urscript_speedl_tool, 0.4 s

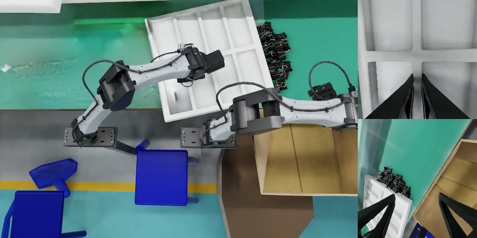R 403 907 246, 12 83 55, 45 45 -77, 86. L -44 1009 393, -18 92 34, 97 12 20, 17. Camera 1041, -7 98 20, 100 7 0

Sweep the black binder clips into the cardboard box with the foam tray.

speedl(in_tool([0.001, -0.138, 0.020, 0.11, -0.08, -0.97]), a=5) # right
rq_move(66) # right
speedl(in_tool([-0.006, -0.006, 0.008, -0.08, 0.01, -0.02]), a=5) # left
rq_move(125) # left
